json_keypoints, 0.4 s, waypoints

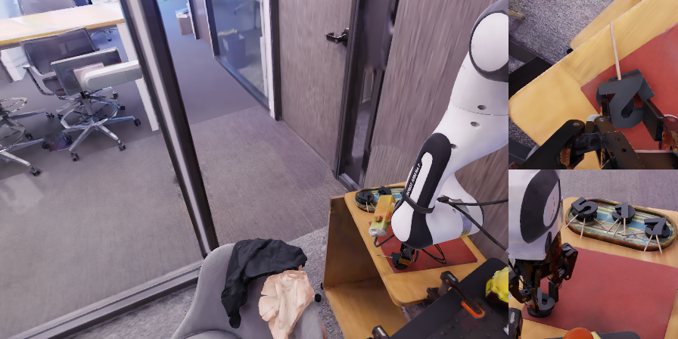R 351 -126 27, -3 0 -100, 53 -85 -2, 37. Camera 64 439 839, 71 -31 -64, -47 -88 -10
{"arm": {"points": [354.9, -126.4, 147.2, 335.8, -102.0, 27.7, 366.3, -150.4, 26.7]}}

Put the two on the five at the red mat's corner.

{"arm": {"points": [354.1, -127.9, 142.9, 348.2, -119.5, 22.9, 358.5, -136.6, 22.9]}}
